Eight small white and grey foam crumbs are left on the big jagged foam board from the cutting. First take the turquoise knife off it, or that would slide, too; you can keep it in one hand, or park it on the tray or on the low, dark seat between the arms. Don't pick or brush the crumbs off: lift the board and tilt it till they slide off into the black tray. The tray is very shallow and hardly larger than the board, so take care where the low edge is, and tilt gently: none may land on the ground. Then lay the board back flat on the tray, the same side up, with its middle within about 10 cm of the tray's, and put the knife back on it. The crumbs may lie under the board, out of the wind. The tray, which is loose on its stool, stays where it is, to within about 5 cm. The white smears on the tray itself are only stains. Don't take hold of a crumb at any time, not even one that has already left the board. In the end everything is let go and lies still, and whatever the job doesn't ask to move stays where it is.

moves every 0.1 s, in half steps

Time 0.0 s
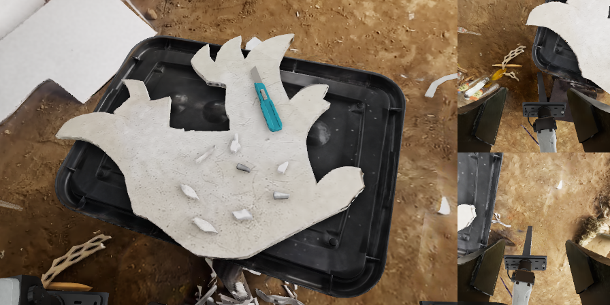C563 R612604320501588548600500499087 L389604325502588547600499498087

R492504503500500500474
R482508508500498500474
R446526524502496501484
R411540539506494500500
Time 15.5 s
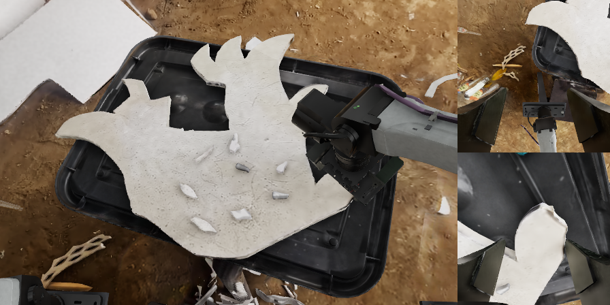C563 R543667315526594520567497426086 L389604325502588547600499498087

R507512494
R507512494
R504512495
R503508499
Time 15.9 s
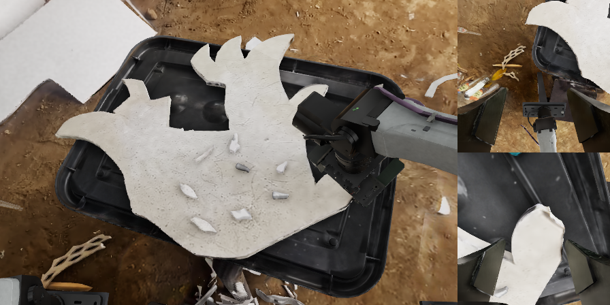C563 R544668314527594518566496425086 L389604325502588547600499498087

R500504500
hold
hold
hold
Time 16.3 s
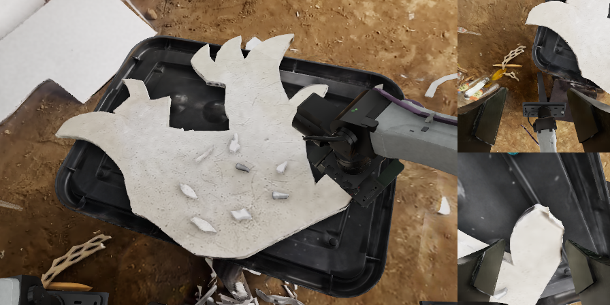C563 R544669314528594518566495425086 L389604325502588547600499498087

R499500502500498500460
R499500502500498500460
R499500502500500500460
R499500502500500500460
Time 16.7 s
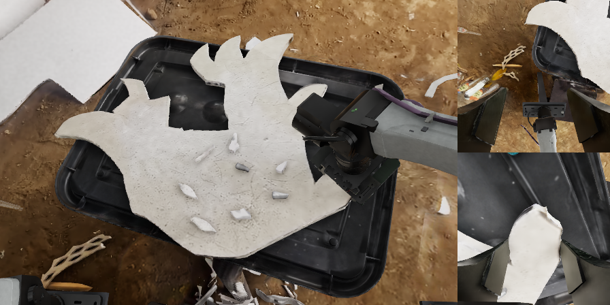C563 R544669314528594518566495425070 L389604325502588547600499498087

R499500502500500500460
R499500502500498500460
R499496502
R499494502
R499478502
R499464502
R499450502
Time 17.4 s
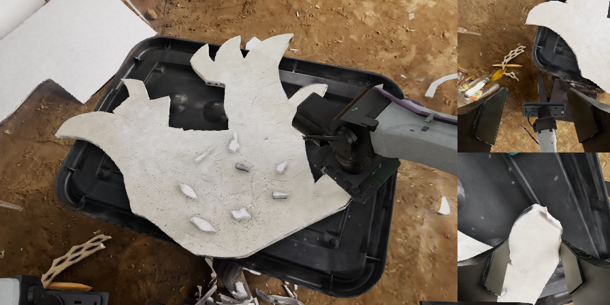C563 R544668314528594518566494425070 L389604325502588547600499498087

R499440504
R499446504
R496452505
R495462507505500504490
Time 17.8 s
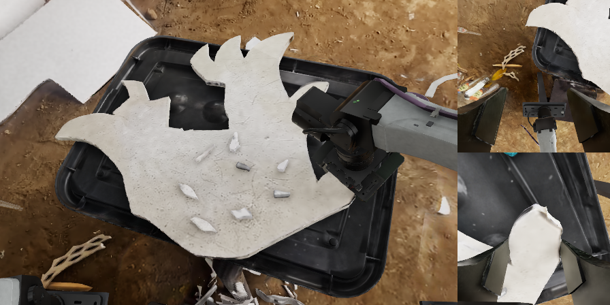C563 R545664313530594516566492425070 L389604325502588547600499498087

R495466507505500504490
R495468507506500507490
R493468508506500507490
R493468508506500507490
R493468506506500507490
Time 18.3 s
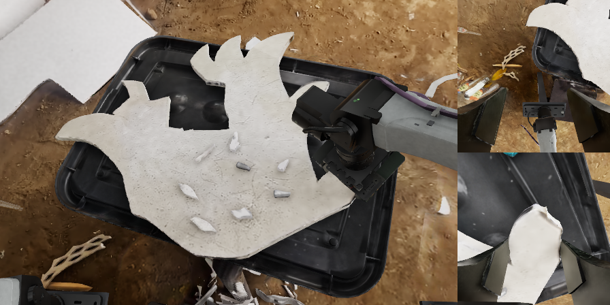C563 R545664313530594516566492425070 L389604325502588547600499498087

R493470506506500507490
R493474508506500507490
R493478508506500507490
R493484508505500504490
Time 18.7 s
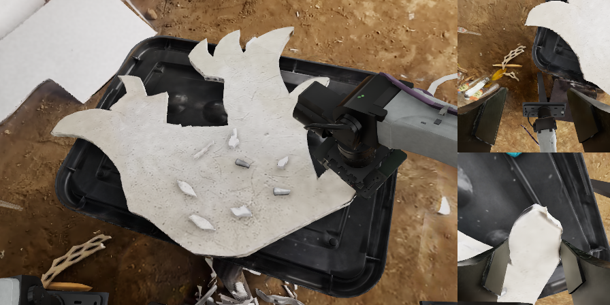C563 R544661314528594517566494425070 L389604325502588547600499498087

R496492505
hold
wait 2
R504502506
R506504513
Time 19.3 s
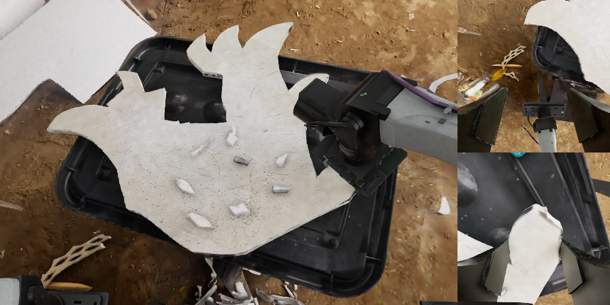C563 R544660314528594518566495425070 L389604325502588547600499498087

R515504544
R523504575502500501490
R539506617
R550520639501500498490
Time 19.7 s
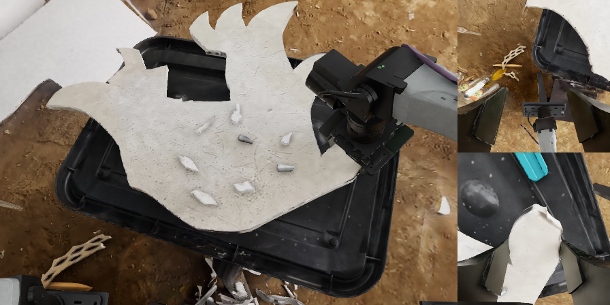C563 R547656326525595521565500424070 L389604325502588547600499498087

R554520646505498493490
R554510646510494491490
R547498646519492488490
R547492646526494488490
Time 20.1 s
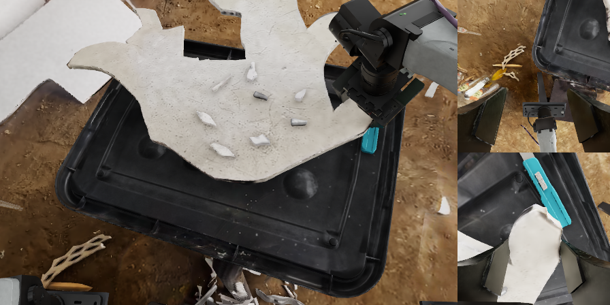C563 R555652349526592529565505424070 L389604325502588547600499498087

R548500634527496485490
R546506628529496485490
R533508604532498484490
R522506583535498487490
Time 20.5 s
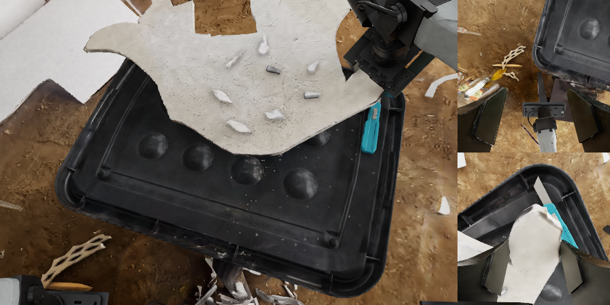C563 R562649364532586541567510427070 L389604325502588547600499498087

R507496554537500488490
R499488530537500488490
R496464518538502491490
R485442518542502497490
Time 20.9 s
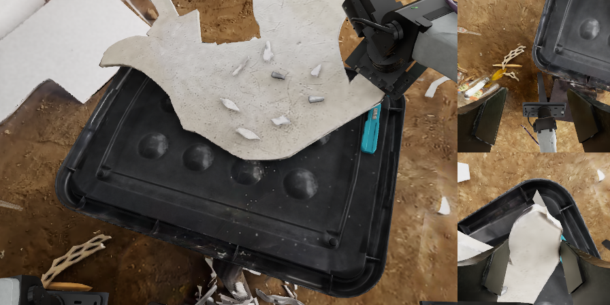C563 R564650364538579548569511429070 L389604325502588547600499498087

R481442521540502500490
R488456519536504501490
R494472517530504501490
R494478515528506500490
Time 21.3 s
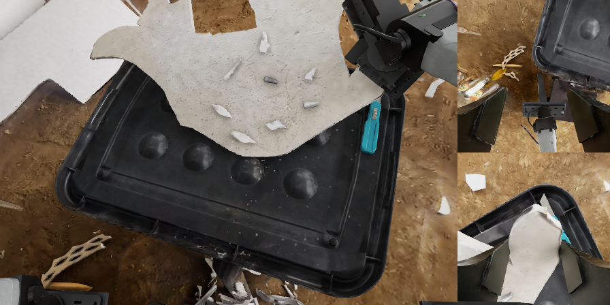C563 R563644363538572557570517431070 L389604325502588547600499498087

R491476514528504500490
R489470513530504501490
R487466512529504502490
R489466513529504502490
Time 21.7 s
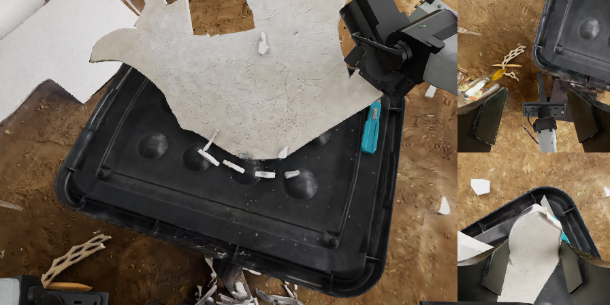C563 R562641362540568562571520433070 L389604325502588547600499498087

R489468511529506502490
R493472508530506501490
R491474507530506501490
R491472507530506501490
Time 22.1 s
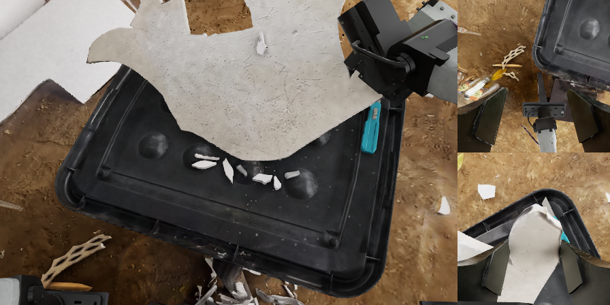C563 R561638359541563566572522435070 L389604325502588547600499498087

R490470509529506502490
R492470510529506502490
R493474512526506504490
R495478513525506503490
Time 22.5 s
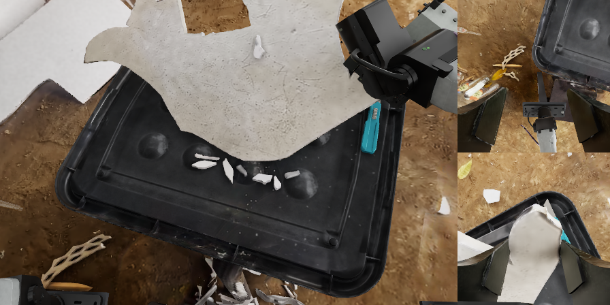C563 R561636358541558570573525436070 L389604325502588547600499498087

R494482517522506504490
R496486518519506505490
R496488518517506506490
R496490516517506506490
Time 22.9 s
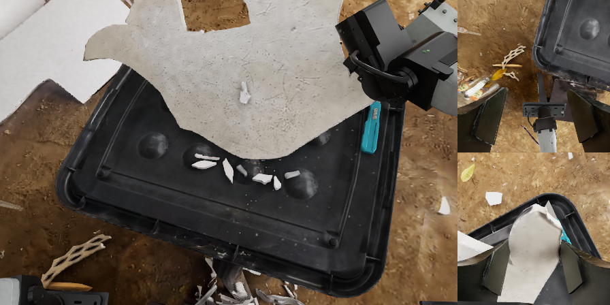C563 R560635358542557571573526437070 L389604325502588547600499498087

R496490516517506506490
R496490516517506506490
R494488517515506506490
R494488515513504505490
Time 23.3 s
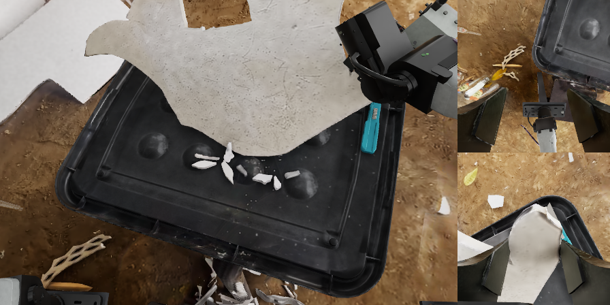C563 R561634359542554573572528437070 L389604325502588547600499498087

R493492512511504506490
R495496507507502505490
hold
hold
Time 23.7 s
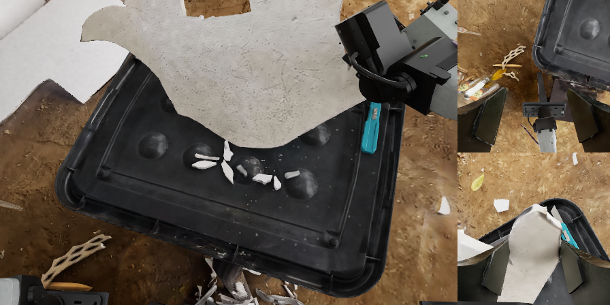C563 R560634360542552574571532437070 L389604325502588547600499498087

hold
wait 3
R501502503496500500490
R502504505493500502490
R506508517483500504490
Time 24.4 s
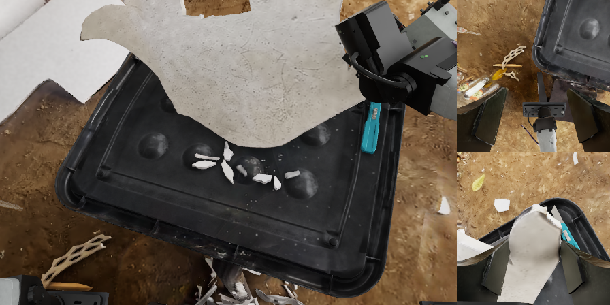C563 R560633360542552574571533437070 L389604325502588547600499498087

R508512529472500507490
R502522522462498511490
R505552504449498511490
R495584445437496508490
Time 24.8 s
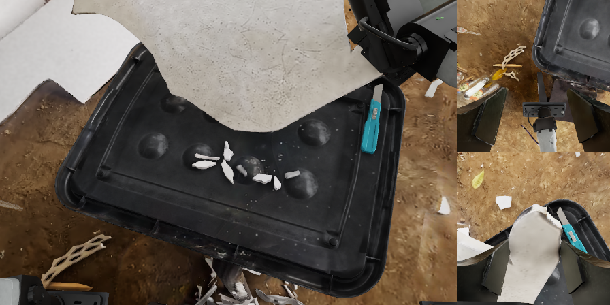C563 R560629365539560570567533434070 L389604325502588547600499498087

R484598400433494509490
R475608362433496509490
R468610342434496511490
R463610321436496512490
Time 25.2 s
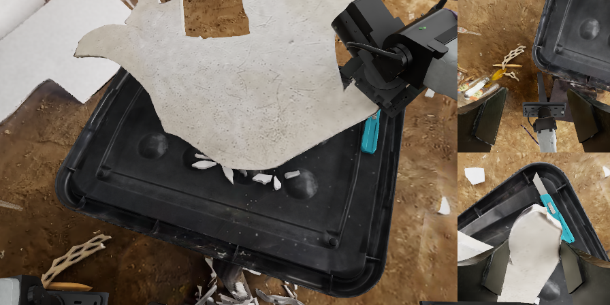C563 R557643348536577552567517428070 L389604325502588547600499498087

R465592316439498515490
R469574326445502516490
R472568337447504516490
R479562364453504512490
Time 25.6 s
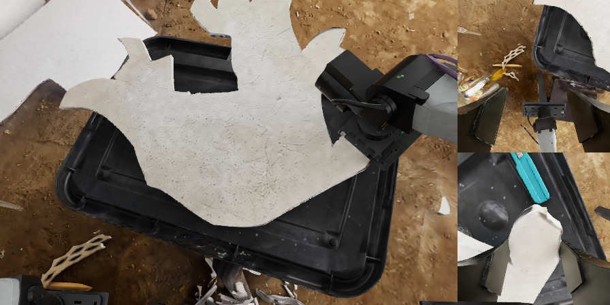C563 R551654326529589536568507427070 L389604325502588547600499498087

R485556381454504508490
R494542414461504507490
R501532436468504505490
R506530451474502501490
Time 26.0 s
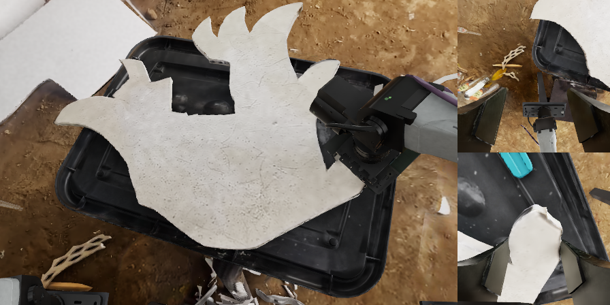C563 R549659317527593526566502425070 L389604325502588547600499498087

R507534460478500500490
R506538466481498499490
R502540471483498500490
R501536475483498500490
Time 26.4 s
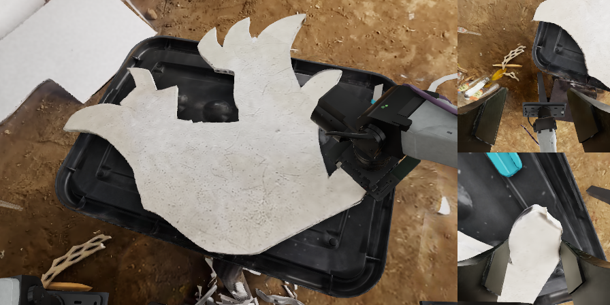C563 R550663315527593524565500424070 L389604325502588547600499498087

R498534476483498500490
R501530475483496500490
R502530473481496499490
R504526472482496497490
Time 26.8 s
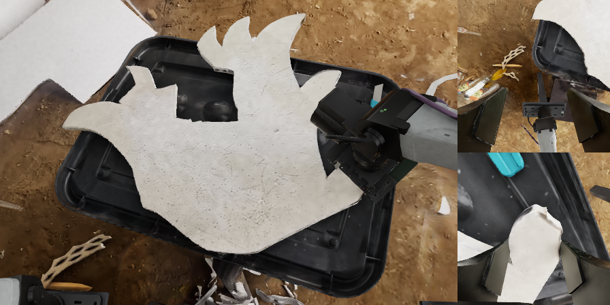C563 R549665315526593525565502424070 L389604325502588547600499498087

R504522472480496497490
R504520472480496497490
R506520472480496497490
R505520474482496496490
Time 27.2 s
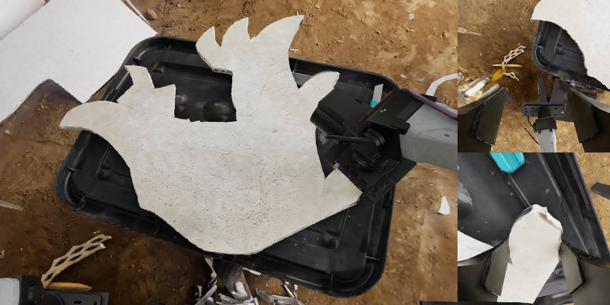C563 R548665315524594523565502424070 L389604325502588547600499498087

R508518478485496494490
R511516483488496493490
R512508485491498495490
R512504490494498493490
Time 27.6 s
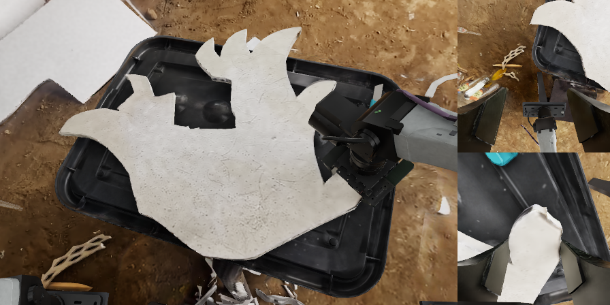C563 R548667313524595519565498424070 L389604325502588547600499498087

R511502493496498494490
R510502497
R506500500
R506500502
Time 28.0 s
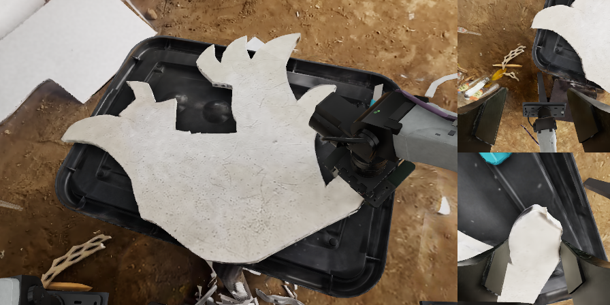C563 R549667312526595517566496425070 L389604325502588547600499498087

R503500503
R503500503
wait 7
R501498503503500499518
R501498503503500499518
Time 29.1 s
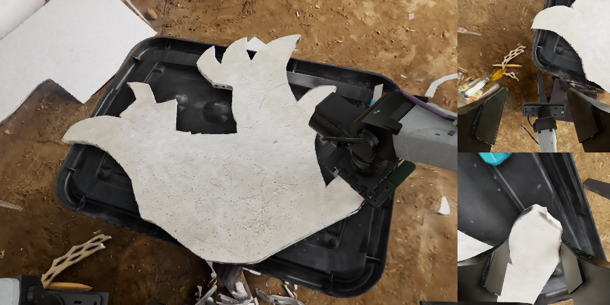C563 R549668312526595517566495425078 L389604325502588547600499498087

R501500503503500499516
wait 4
R499496502
R503490503
R512472513
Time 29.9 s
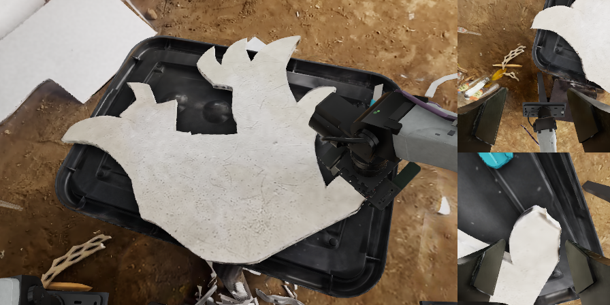C563 R550667312527595518567495425086 L389604325502588547600499498087

R520452520
R529440537504494500500
R533436549508488497500
R542448576519468490500
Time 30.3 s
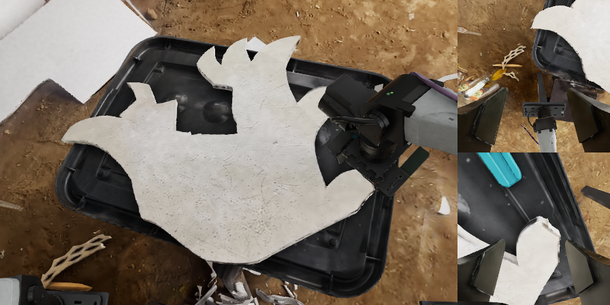C563 R554663318528594520568495427086 L389604325502588547600499498087

R547458601530450483500
R549466630540436479500
R544466649549428478500
R539466641549432478500
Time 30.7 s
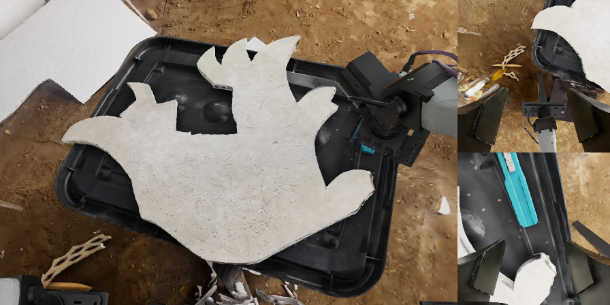C563 R563663333529588538585494448086 L389604325502588547600499498087

R529464633548438482500
R512458603540454490500
R502456580534468496500
R494454555528480500500
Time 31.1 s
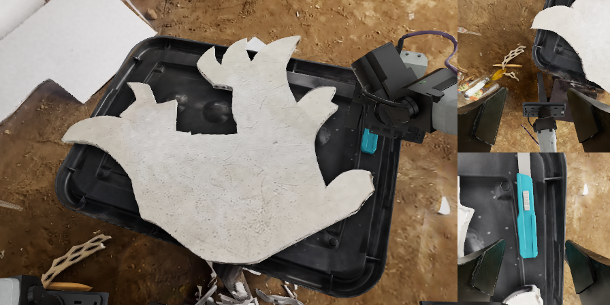C563 R566663344526581553594492467086 L389604325502588547600499498087

R491456540523488502500
R495460530519494505500
R497462525519498507500
R496462522517500506500
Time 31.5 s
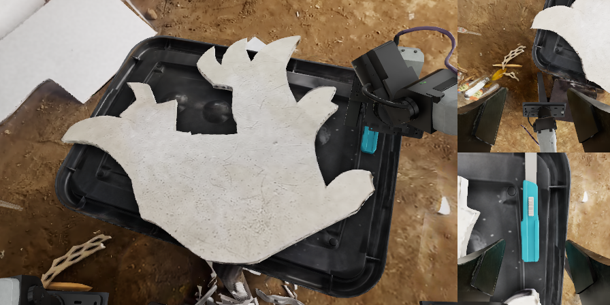C563 R566662346524579556595492471086 L389604325502588547600499498087

R497462520517500506500
R497466520515500506500
R499478515511500504500
R499494508
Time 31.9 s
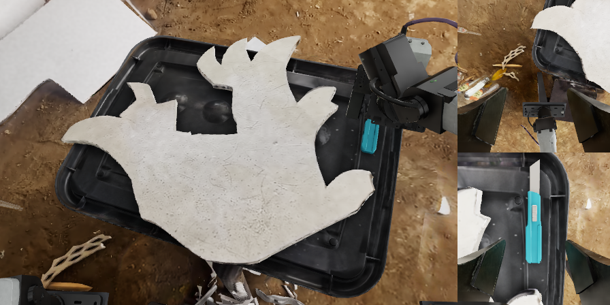C563 R566658349522576561595496470086 L389604325502588547600499498087

hold
R499506497
R499504497
R501504498
R499504497
R499504497
R499504497
R501504498
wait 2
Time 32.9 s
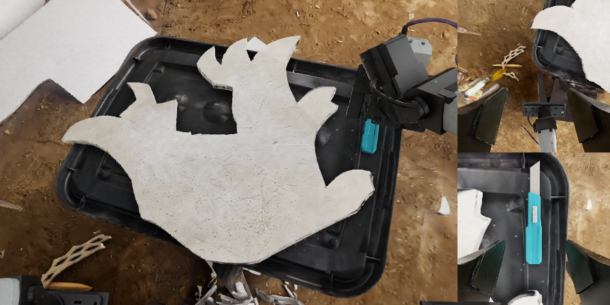C563 R566658349522575562595497470086 L389604325502588547600499498087

R498506499498500499474
R498510499498500499474
R500528500498500499484
R500544500
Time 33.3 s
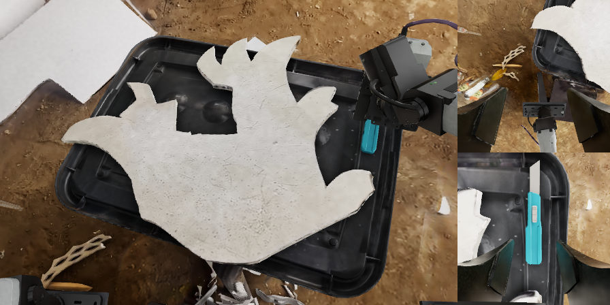C563 R566659349522576562595496470061 L389604325502588547600499498087

R499558502
R497564507
R496560511
R496552511
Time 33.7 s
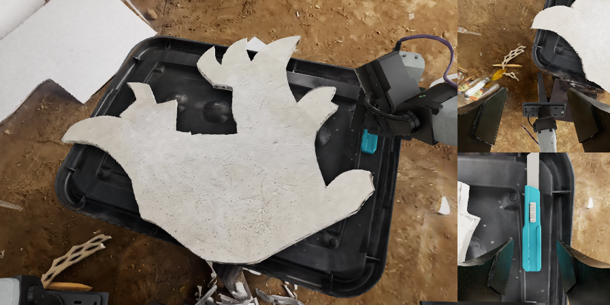C563 R566667348522576561595496470061 L389604325502588547600499498087

R494534511
R496524509
R497520507
R499520504
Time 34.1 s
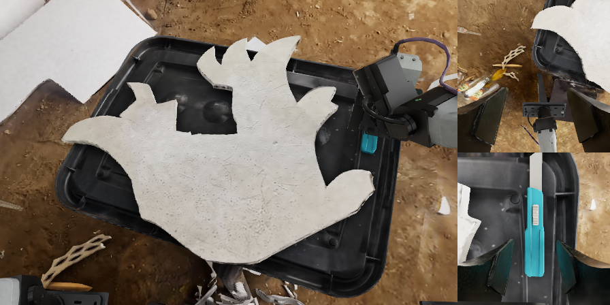C563 R566668349522575562595497470061 L389604325502588547600499498087

R499520502
R500520500
R500520500
R500518500
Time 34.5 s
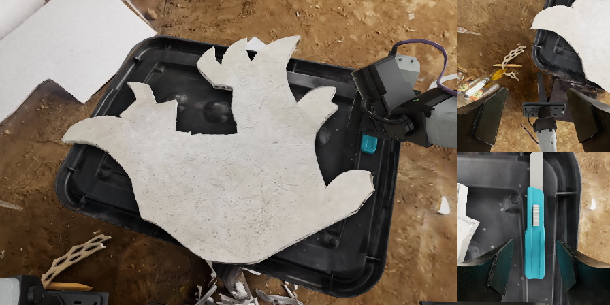C563 R566670349522576562595496470061 L389604325502588547600499498087

R500510500
hold
hold
hold
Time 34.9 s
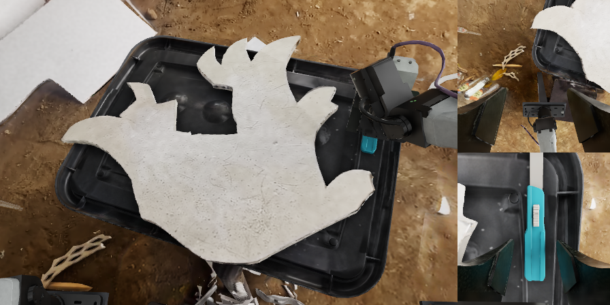C563 R566670349522576561595496470061 L389604325502588547600499498087

hold
R500502500500500500483
R500506500500500500483
R500506500500500500460
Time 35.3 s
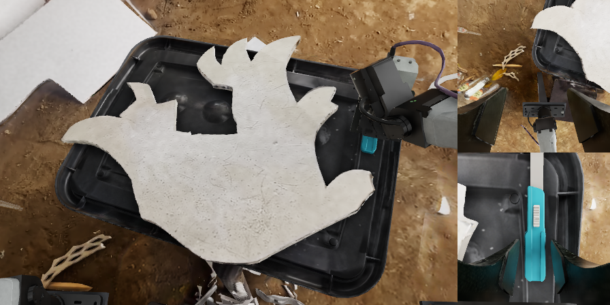C563 R565671349522576562595496470038 L389604325502588547600499498087

R501506498500500500460
R501504498500500500468
R501504498498500499471
R501504498498500499471
R501504498498500499471
R501492498
R501480498
R501444498
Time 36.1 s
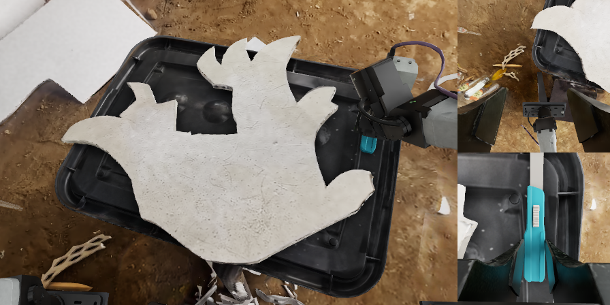C563 R566671349522576561595496470029 L389604325502588547600499498087

R501410498
R481396493499498502490
R464392488503496503490
R421414466505492504490
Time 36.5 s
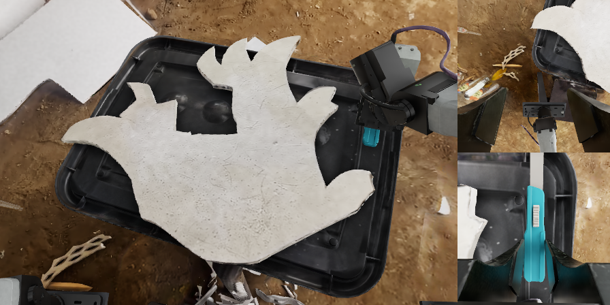C563 R563663349523577560596494472029 L389604325502588547600499498087

R382436449505488504490
R349452435505486504490
R340460436503488503490
R340474437501490503490
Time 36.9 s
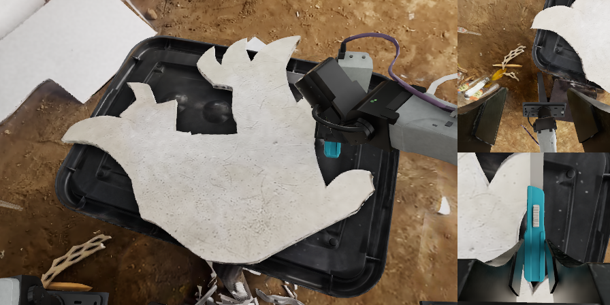C563 R537657340512576564599497485029 L389604325502588547600499498087

R346486433500492500490
R356488433498494499490
R360486434501494498490
R390492446501496498490
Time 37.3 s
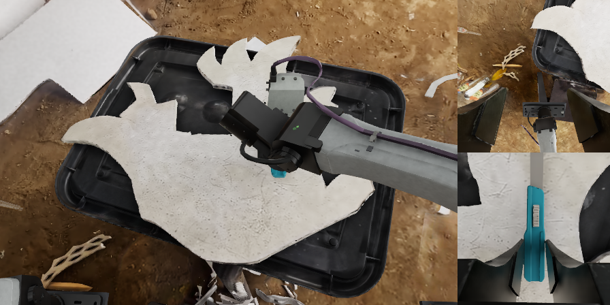C563 R509658330505576565600498495029 L389604325502588547600499498087

R415504453501498498490
R458516469
R481522482500504496490
R498518493501506496490
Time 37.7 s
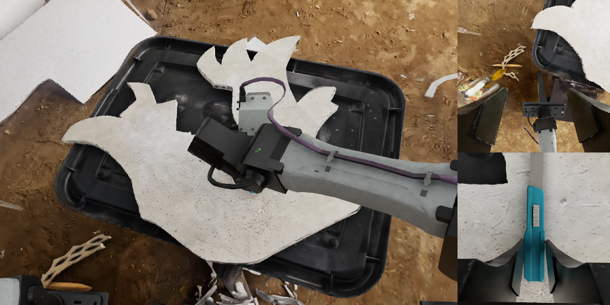C563 R500663325504577564600497497029 L389604325502588547600499498087

R501512496503506499490
R504504500503506499490
R504504500
hold
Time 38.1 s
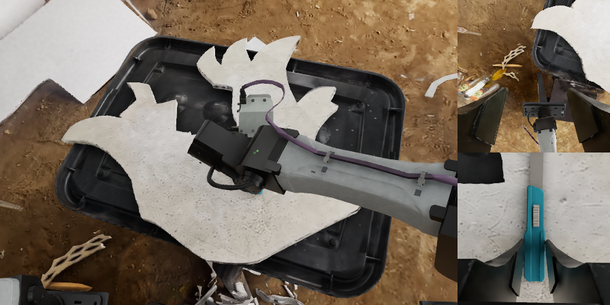C563 R501664325505577564600496496029 L389604325502588547600499498087

hold
hold
hold
hold
